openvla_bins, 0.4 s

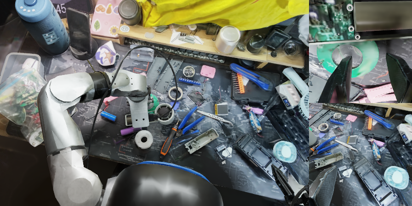R 311 138 516, -17 -62 76, 98 -14 11, 82. L -47 3 750, 0 27 96, -99 11 -3, 38. Camera 737, 0 -26 -96

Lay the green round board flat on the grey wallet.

128 128 128 128 128 128 255 128 129 128 128 128 128 99
